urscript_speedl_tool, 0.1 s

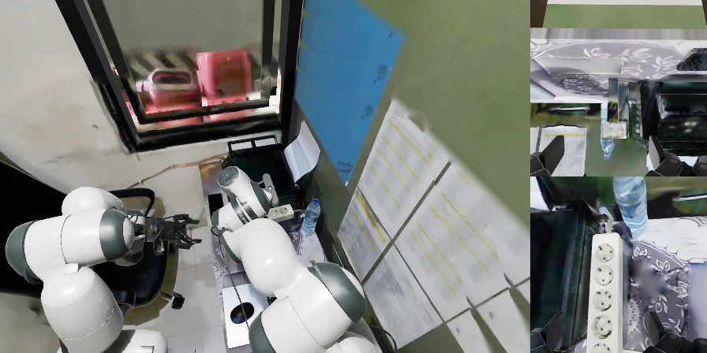R 10 931 637, 31 91 28, 29 19 -94, 89. L -250 1033 596, 87 44 23, -26 0 97, 89. Camera 1175, 1 75 66, 100 -2 0

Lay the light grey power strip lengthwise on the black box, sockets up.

speedl(in_tool([0.000, 0.000, 0.000, 0.00, 0.00, 0.00]), a=5) # right
rq_move(1) # right
speedl(in_tool([0.000, 0.000, 0.000, 0.00, 0.00, 0.00]), a=5) # left
rq_move(0) # left
